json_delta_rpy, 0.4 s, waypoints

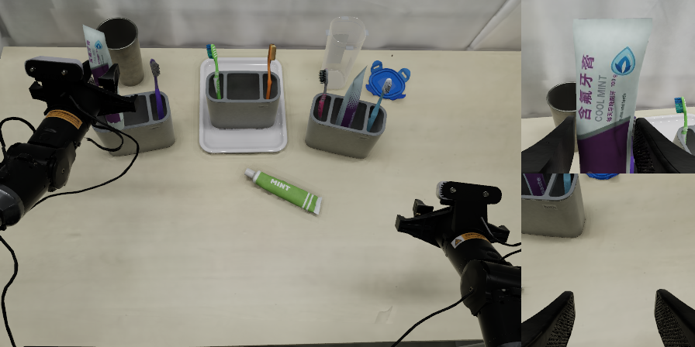R 270 -326 195, 71 -6 -70, -9 -100 0, 55. L 460 235 272, 95 -13 -30, -12 -99 4, 37. Camera 0 -8 879, 43 -3 -90, 2 -100 5

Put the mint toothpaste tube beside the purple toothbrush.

{"right": {"position": {"x": 0.0, "y": 0.1, "z": -0.1}, "grip": 0.57}, "left": {"position": {"x": 42.3, "y": -6.7, "z": -9.8}, "rotation": {"roll": -1.6, "pitch": -10.0, "yaw": -0.4}, "grip": 0.00}}
